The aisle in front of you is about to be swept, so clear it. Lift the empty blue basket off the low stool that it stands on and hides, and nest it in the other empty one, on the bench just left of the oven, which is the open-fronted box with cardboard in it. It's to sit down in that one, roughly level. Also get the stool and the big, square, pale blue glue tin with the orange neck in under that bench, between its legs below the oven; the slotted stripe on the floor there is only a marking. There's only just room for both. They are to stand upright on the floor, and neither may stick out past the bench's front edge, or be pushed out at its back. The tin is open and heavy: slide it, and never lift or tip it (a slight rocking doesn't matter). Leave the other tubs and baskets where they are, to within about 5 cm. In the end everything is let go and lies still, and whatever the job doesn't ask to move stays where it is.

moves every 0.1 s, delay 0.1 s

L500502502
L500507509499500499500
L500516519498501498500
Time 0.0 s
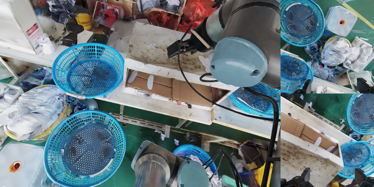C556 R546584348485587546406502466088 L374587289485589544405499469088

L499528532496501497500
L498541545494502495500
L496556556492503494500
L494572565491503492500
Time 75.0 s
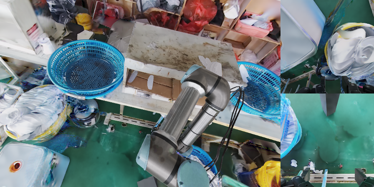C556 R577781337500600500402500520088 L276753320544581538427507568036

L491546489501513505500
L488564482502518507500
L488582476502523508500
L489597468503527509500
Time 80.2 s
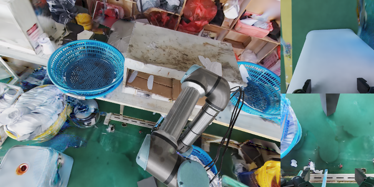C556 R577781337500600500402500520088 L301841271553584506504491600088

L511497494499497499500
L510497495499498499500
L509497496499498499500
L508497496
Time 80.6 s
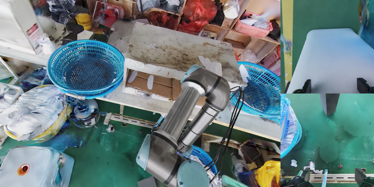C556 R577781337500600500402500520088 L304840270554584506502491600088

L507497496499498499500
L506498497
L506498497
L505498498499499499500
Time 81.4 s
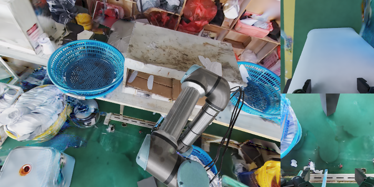C556 R577781337500600500402500520088 L306840268554584507500492600088

L504498499
L504498499
L504498499499499499500
L504498499
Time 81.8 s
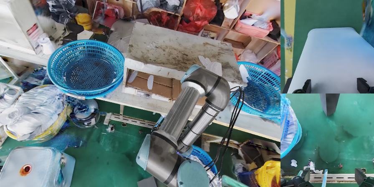C556 R577781337500600500402500520088 L307840268555584506499493600088

L504498499
L504497499
L504497499500499499500
L504498499
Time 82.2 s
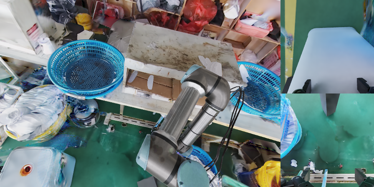C556 R577781337500600500402500520088 L308840268555583506499493600088

L503498499
L502498500
hold
hold
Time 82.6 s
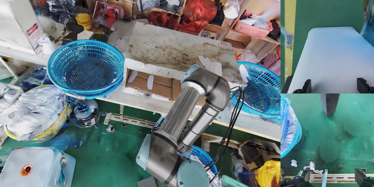C556 R577781337500600500402500520088 L309840267555583507498493600088

L500500500
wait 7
L498501500499501500500
L496503500
L495510502496502501500
L495516503494502501500
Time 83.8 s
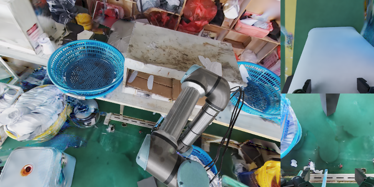C556 R577781337500600500402500520088 L308840267556583506498494600088

L497515503494501501500
L500516503493501501500
L502516503493501501500
L505511502495500500500
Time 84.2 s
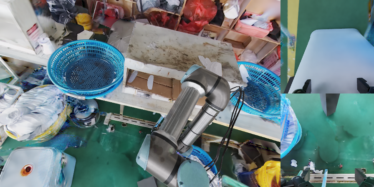C556 R577781337500600500402500520088 L307843268555583502499499600088

L507507501496500500500
L509503500
L510501499
L512500498498499500500
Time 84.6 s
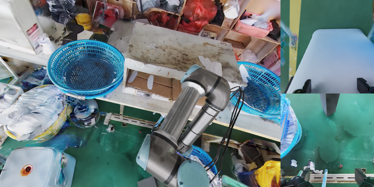C556 R577781337500600500402500520088 L309846268555584499499502600088

L514498497
L516496497498498500500
L519495496498497499500
L518496497498497499500
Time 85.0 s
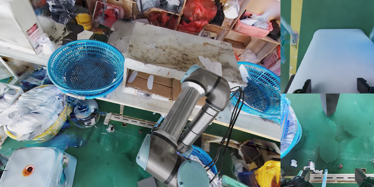C556 R577781337500600500402500520088 L312846267555584498498504600088

L519495497498497499500
L520495497498497499500
L518496497
L519495497498498499500
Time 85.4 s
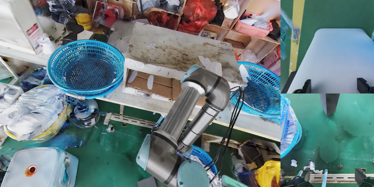C556 R577781337500600500402500520088 L317845266556583498495506600088

L520495497499498499500
L518496498
L520496498499497499500
L521495498499497498500
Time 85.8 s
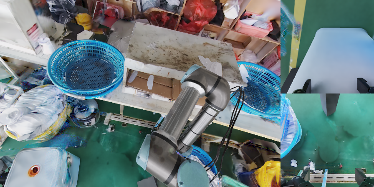C556 R577781337500600500402500520088 L321844265556583498493507600088

L519496498499497498500
L520495498499497498500
L520495498499497498500
L518495499
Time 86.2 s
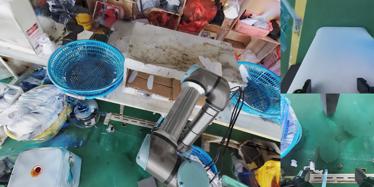C556 R577781337500600500402500520088 L326844264558582499491508599088

L519495499500498498500
L520495499500497498500
L519496499500498498500
L520496499500497497500
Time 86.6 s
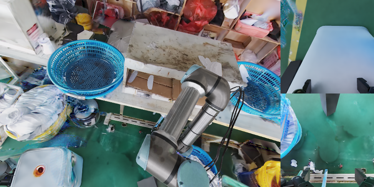C556 R577781337500600500402500520088 L331843263559581500489509599088

L521496499500497497500
L519496499500497497500
L520495499500497497500
L521495499500497497500
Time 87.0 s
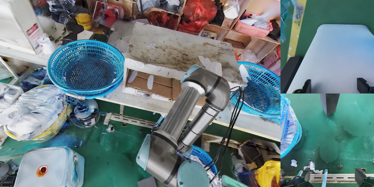C556 R577781337500600500402500520088 L336842262561579501487509599088

L519495500500498497500
L520495500500498497500
L521495500500497497500
L518496500500498497500
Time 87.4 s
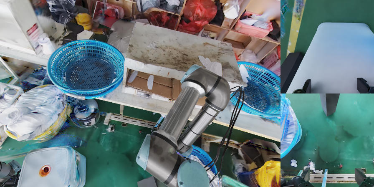C556 R577781337500600500402500520088 L340841262563578502485510598088

L519496500499497496500
L520495500499497496500
L519496500499497496500
L521496500499497495500
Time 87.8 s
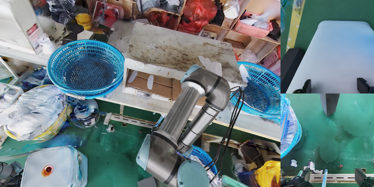C556 R577781337500600500402500520088 L345841261565576503482511598088

L522496500499497494500
L521496500499497495500
L523496499499497494500
L524496498499497494500
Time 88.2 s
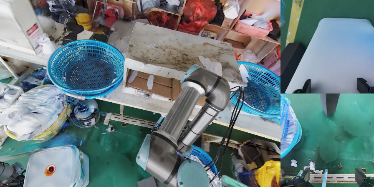C556 R577781337500600500402500520088 L350840261568573504480513597088

L521497499499497494500
L522496499499497494500
L523496499499497493500
L522497499499497494500
